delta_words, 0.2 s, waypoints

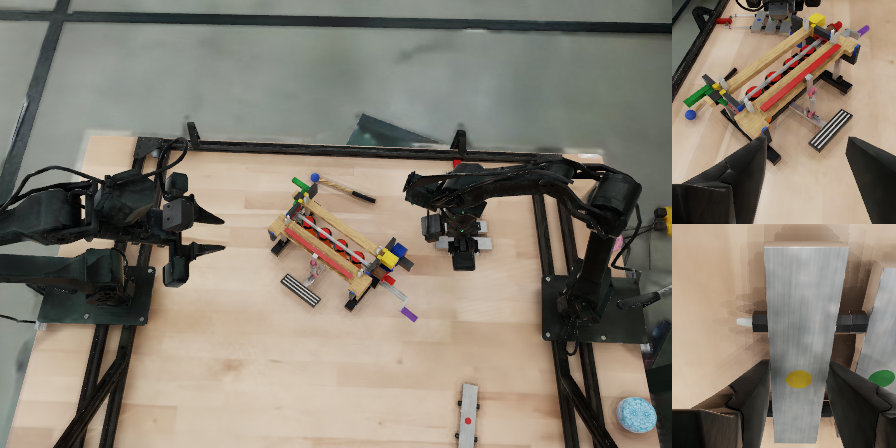R 298 1053 445, 25 97 -1, 3 1 100, 28. L -188 826 358, 80 59 13, 11 8 -99, 42. Camera 1070, 2 91 42, 100 -2 0

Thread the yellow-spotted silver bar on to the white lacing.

R away 18 tipright 1 close 28 L right 1 down 1 tipaway 0 close 1
